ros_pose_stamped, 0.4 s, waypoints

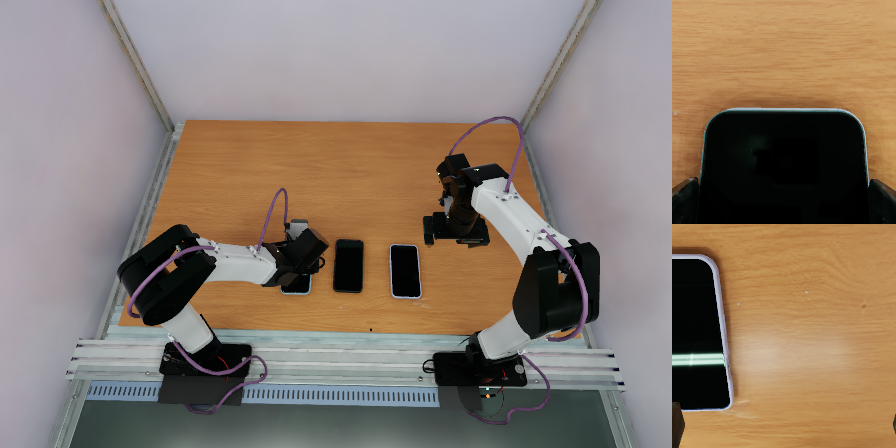R 259 -246 125, 3 -4 -100, 0 -100 4, 92. L 273 123 25, 64 2 -77, 1 -100 -2, 71. Camera -197 4 928, 53 2 -85, 3 -100 0
right_pose: {position: {x: 0.2591, y: -0.2459, z: 0.1248}, orientation: {x: 1.000, y: -0.001, z: 0.014, w: 0.018}}
right_gripper: {position: 0.0920}
left_pose: {position: {x: 0.2735, y: 0.1226, z: 0.0250}, orientation: {x: -0.940, y: 0.000, z: -0.340, w: 0.012}}
left_gripper: {position: 0.0712}

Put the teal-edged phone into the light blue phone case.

right_gripper: {position: 0.0924}
left_pose: {position: {x: 0.2695, y: 0.1235, z: 0.0237}, orientation: {x: -0.943, y: 0.000, z: -0.333, w: 0.016}}
left_gripper: {position: 0.0611}
